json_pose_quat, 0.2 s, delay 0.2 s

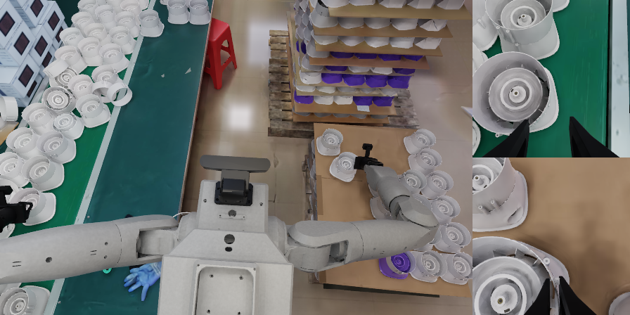R 590 -654 130, 64 -2 -77, -4 -100 -1, 8. L 137 795 455, 65 8 -76, 12 -99 0, 35. Camera -187 -15 1496, 49 2 -87, 5 -100 1
{"right": {"position": [0.590, -0.654, 0.130], "rotation": [0.004, 0.941, -0.021, 0.338], "gripper": 0.008}, "left": {"position": [0.137, 0.795, 0.455], "rotation": [0.024, -0.936, -0.058, -0.346], "gripper": 0.035}}

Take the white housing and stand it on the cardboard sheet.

{"right": {"position": [0.593, -0.654, 0.105], "rotation": [0.003, 0.942, -0.020, 0.336], "gripper": 0.000}, "left": {"position": [0.171, 0.797, 0.422], "rotation": [0.020, -0.937, -0.059, -0.343], "gripper": 0.036}}
